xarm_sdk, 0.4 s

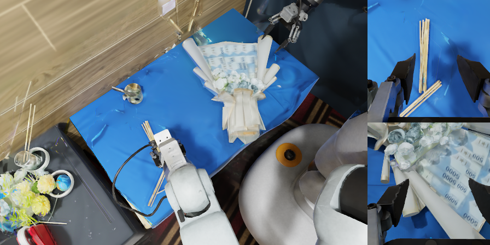R 429 -181 170, 9 60 -79, 99 -12 3, 69. L 406 351 153, 63 -18 -76, -27 -96 1, 47. Camera 165 466 930, 29 -25 -92, -67 -75 -1
right.set_servo_cartesian([428.9, -181.1, 170.0, 178.0, -37.5, 84.5])
right.set_gripper_position(637)
left.set_servo_cartesian([406.3, 351.4, 152.7, 179.5, -40.7, -15.2])
left.set_gripper_position(436)

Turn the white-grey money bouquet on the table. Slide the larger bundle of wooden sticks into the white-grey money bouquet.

right.set_servo_cartesian([463.4, -211.5, 146.0, 178.9, -24.1, 107.4])
right.set_gripper_position(626)
left.set_servo_cartesian([403.9, 361.3, 116.9, 179.9, -32.0, -15.0])
left.set_gripper_position(432)
